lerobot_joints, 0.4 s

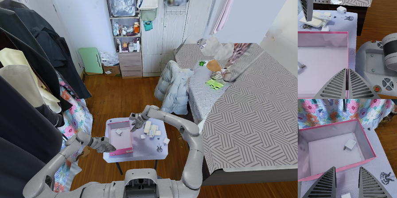R joints 31 -28 -84 -89 47 -57 37, 559 92 164, 12 46 -88, 99 -15 5, 60. L joints 65 84 -3 -114 -32 19 -63, 384 237 112, 8 -57 -82, -99 -14 0, 2. Camera -120 -16 1281, 68 -4 -73, -4 -100 1
{"right_j1.pos": 31.5, "right_j2.pos": -27.5, "right_j3.pos": -84.2, "right_j4.pos": -89.3, "right_j5.pos": 47.4, "right_j6.pos": -57.1, "right_j7.pos": 37.2, "right_grip.pos": 50, "left_j1.pos": 65.0, "left_j2.pos": 84.1, "left_j3.pos": -2.6, "left_j4.pos": -113.8, "left_j5.pos": -31.8, "left_j6.pos": 18.6, "left_j7.pos": -63.5, "left_grip.pos": 2}

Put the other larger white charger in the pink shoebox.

{"right_j1.pos": 36.9, "right_j2.pos": -40.3, "right_j3.pos": -96.8, "right_j4.pos": -87.9, "right_j5.pos": 27.8, "right_j6.pos": -24.8, "right_j7.pos": 62.3, "right_grip.pos": 54, "left_j1.pos": 65.0, "left_j2.pos": 84.1, "left_j3.pos": -2.6, "left_j4.pos": -113.8, "left_j5.pos": -31.8, "left_j6.pos": 18.6, "left_j7.pos": -63.5, "left_grip.pos": 0}
